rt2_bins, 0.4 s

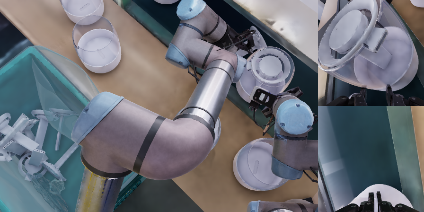R 387 -297 119, 39 -34 -86, -28 84 -46, 6. L 554 -240 117, -29 -65 -70, -26 76 -60, 36. Camera 148 156 1066, 30 -7 -95, -22 -98 0

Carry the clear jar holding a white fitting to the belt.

0 124 118 128 127 128 117 237 126 111 127 127 128 116 150
